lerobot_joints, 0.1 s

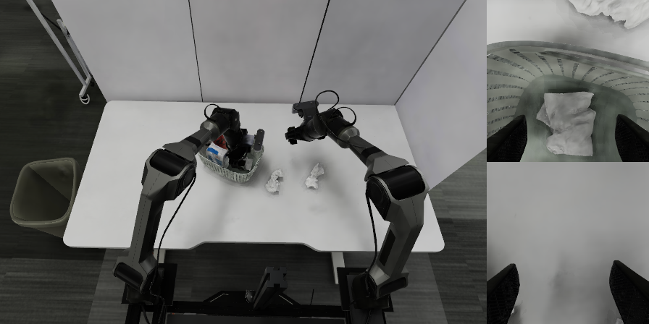R joints 21 114 -86 -4 41 8, 457 -139 120, 41 15 -90, 27 -96 -4, 69. L joints -26 130 -103 -16 63 83, 399 46 52, -4 -24 -97, -98 20 -1, 68. Camera -119 46 931, 50 0 -87, 3 -100 1
{"right_j1.pos": 21.1, "right_j2.pos": 114.2, "right_j3.pos": -85.6, "right_j4.pos": -4.1, "right_j5.pos": 40.7, "right_j6.pos": 7.9, "right_grip.pos": 70, "left_j1.pos": -25.7, "left_j2.pos": 129.6, "left_j3.pos": -103.0, "left_j4.pos": -15.7, "left_j5.pos": 62.7, "left_j6.pos": 83.0, "left_grip.pos": 68}

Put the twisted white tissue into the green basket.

{"right_j1.pos": 21.7, "right_j2.pos": 111.4, "right_j3.pos": -76.8, "right_j4.pos": -7.4, "right_j5.pos": 45.2, "right_j6.pos": 29.8, "right_grip.pos": 70, "left_j1.pos": -25.9, "left_j2.pos": 114.0, "left_j3.pos": -91.0, "left_j4.pos": -14.0, "left_j5.pos": 58.6, "left_j6.pos": 69.7, "left_grip.pos": 69}
